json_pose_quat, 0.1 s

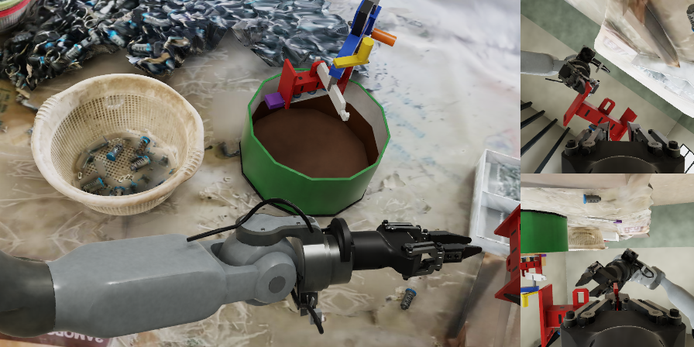R 286 -251 166, 30 95 0, -95 30 0, 5. L 354 -211 170, 4 -100 -2, 82 4 -58, 27. Camera 9 197 851, 55 -17 -82, -9 -99 14
{"right": {"position": [0.286, -0.251, 0.166], "rotation": [0.569, -0.418, 0.572, 0.418], "gripper": 0.005}, "left": {"position": [0.354, -0.211, 0.170], "rotation": [0.335, 0.315, 0.641, -0.615], "gripper": 0.027}}

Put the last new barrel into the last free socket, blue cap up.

{"right": {"rotation": [0.570, -0.417, 0.572, 0.418], "gripper": 0.000}, "left": {"position": [0.337, -0.198, 0.146], "rotation": [0.294, 0.294, 0.686, -0.597], "gripper": 0.028}}
